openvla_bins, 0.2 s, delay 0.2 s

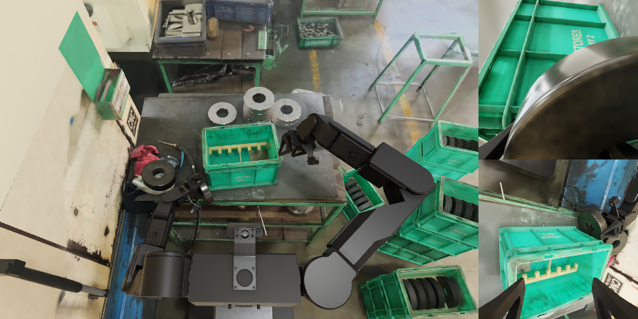R 173 -22 1037, -48 55 68, -84 -5 -55, 61. L -153 101 1252, 83 -45 32, 1 59 81, 62. Camera 1245, 0 -51 -86

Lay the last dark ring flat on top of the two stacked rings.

128 128 128 128 128 128 154 128 123 120 131 128 124 52
